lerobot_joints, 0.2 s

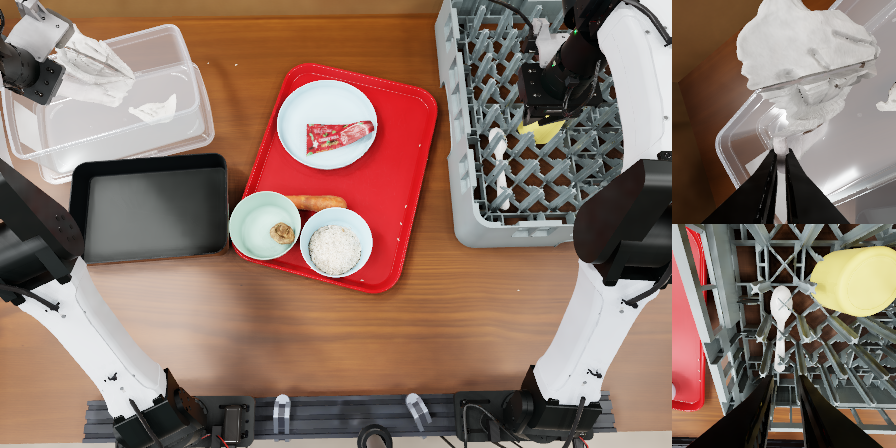R joints -4 129 126 -87 0 -5, 432 -284 160, -2 0 -100, -1 -100 0, 22. L joints 26 136 127 -51 3 52, 532 492 142, 47 16 -87, -38 -85 -36, 9. Camera 66 30 789, 30 -1 -95, -2 -100 0
{"right_j1.pos": -4.3, "right_j2.pos": 129.1, "right_j3.pos": 126.5, "right_j4.pos": -87.4, "right_j5.pos": 0.5, "right_j6.pos": -5.2, "right_grip.pos": 24, "left_j1.pos": 25.7, "left_j2.pos": 136.4, "left_j3.pos": 126.9, "left_j4.pos": -50.7, "left_j5.pos": 2.6, "left_j6.pos": 52.2, "left_grip.pos": 9}

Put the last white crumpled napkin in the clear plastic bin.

{"right_j1.pos": -4.3, "right_j2.pos": 129.1, "right_j3.pos": 126.5, "right_j4.pos": -87.4, "right_j5.pos": 0.5, "right_j6.pos": -5.2, "right_grip.pos": 24, "left_j1.pos": 26.4, "left_j2.pos": 140.7, "left_j3.pos": 124.3, "left_j4.pos": -46.9, "left_j5.pos": 3.5, "left_j6.pos": 52.5, "left_grip.pos": 3}
